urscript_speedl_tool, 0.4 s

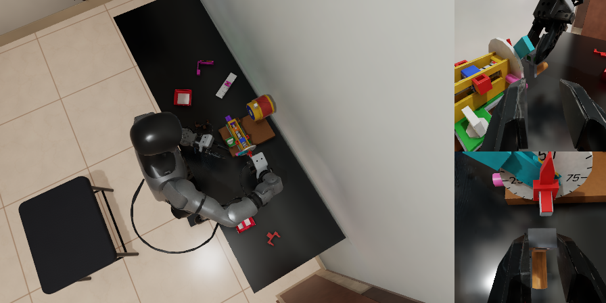R 106 1166 283, -34 71 62, 89 3 46, 22. L -8 1131 318, 93 13 -35, -35 0 -94, 29. Camera 1257, 0 96 28, 100 0 0

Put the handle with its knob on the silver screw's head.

speedl(in_tool([0.002, 0.002, -0.001, -0.01, 0.01, -0.01]), a=5) # right
rq_move(255) # right
speedl(in_tool([0.000, 0.000, 0.000, 0.00, 0.00, 0.00]), a=5) # left
rq_move(164) # left
